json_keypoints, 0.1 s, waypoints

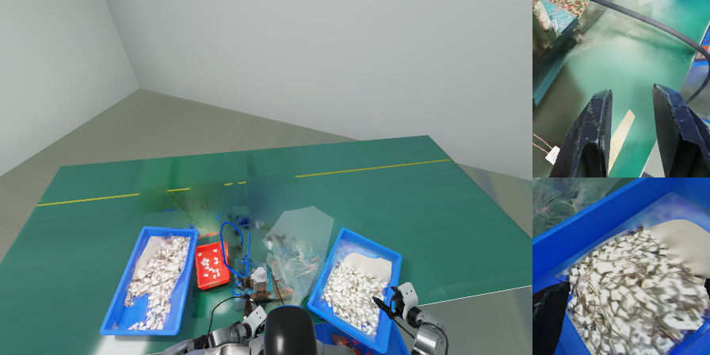R 205 -366 217, 72 37 -59, 39 -91 -9, 82. L 145 51 54, 42 -64 -65, -79 -61 10, 22. Camera -49 69 1094, 67 -1 -74, 1 -100 2
{"right": {"points": [118.8, -409.5, 288.1, 184.7, -318.9, 221.5, 225.0, -412.4, 212.4]}, "left": {"points": [95.0, 127.4, 131.9, 128.7, 37.9, 56.5, 161.4, 63.3, 52.4]}}

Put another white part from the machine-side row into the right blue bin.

{"right": {"points": [118.6, -409.1, 287.7, 184.5, -318.4, 221.1, 224.8, -411.9, 212.1]}, "left": {"points": [89.3, 133.3, 130.6, 132.2, 50.1, 52.7, 161.6, 79.6, 48.6]}}
